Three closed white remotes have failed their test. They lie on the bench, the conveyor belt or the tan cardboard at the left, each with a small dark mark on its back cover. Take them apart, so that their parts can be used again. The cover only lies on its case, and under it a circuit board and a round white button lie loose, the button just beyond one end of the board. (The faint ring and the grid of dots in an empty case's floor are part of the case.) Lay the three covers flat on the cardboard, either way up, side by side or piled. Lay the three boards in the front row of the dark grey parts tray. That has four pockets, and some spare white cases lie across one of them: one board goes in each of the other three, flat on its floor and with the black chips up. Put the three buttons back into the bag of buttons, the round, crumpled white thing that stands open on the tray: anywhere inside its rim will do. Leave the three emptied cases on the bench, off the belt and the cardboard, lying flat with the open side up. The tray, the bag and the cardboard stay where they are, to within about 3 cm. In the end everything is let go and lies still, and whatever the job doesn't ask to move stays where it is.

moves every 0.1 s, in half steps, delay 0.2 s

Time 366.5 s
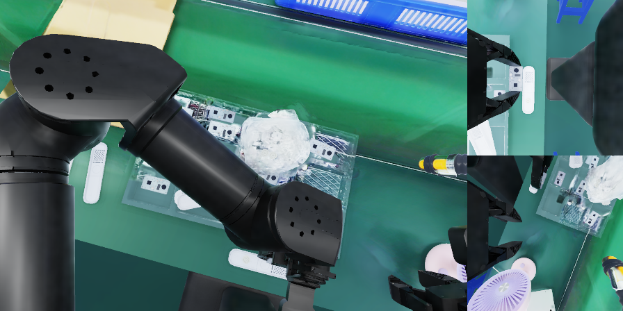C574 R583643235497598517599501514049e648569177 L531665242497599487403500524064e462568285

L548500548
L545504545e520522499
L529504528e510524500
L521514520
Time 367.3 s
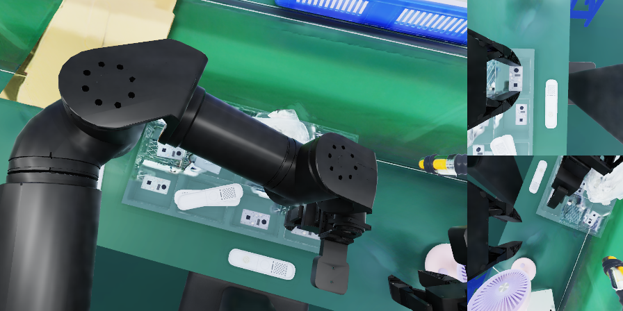C574 R583643235497598517599501514049e648569177 L545666257497599487403500524064e470573285

L502518501e496532499
L501518498
L502514500
L502514500
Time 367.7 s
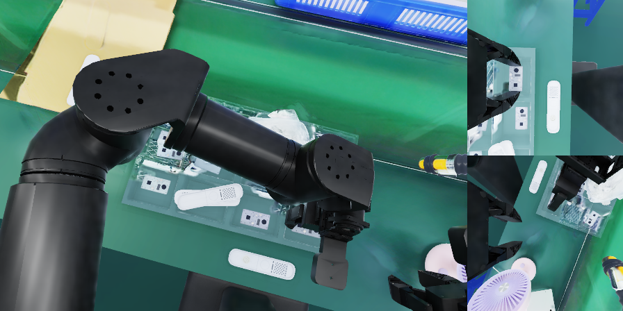C574 R583643235497598517599501514049e648569177 L546670258497599487403500524064e470577285

L502514500
L502512500e495524497
L500512500e493526497
L498508499498498500514
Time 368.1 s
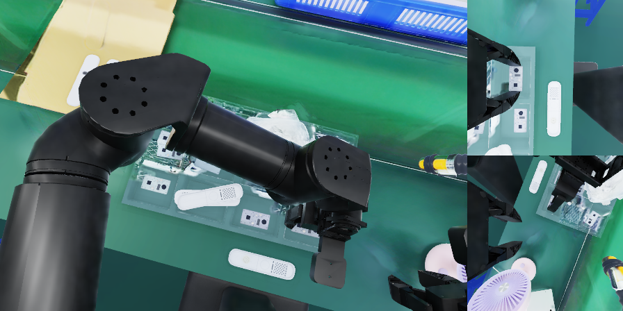C574 R583643235497598517599501514049e648569177 L547672258497599487403500524064e470579284

L496504501498498500505
L496504501
L497502503
L499502502
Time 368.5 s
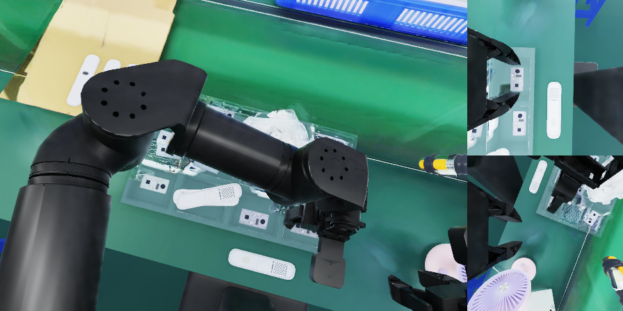C574 R583643235497598517599501514049e648569177 L547673258498599486403501524070e470582284

L499502502
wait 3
L498474500
L496446499
L483440488501502498492
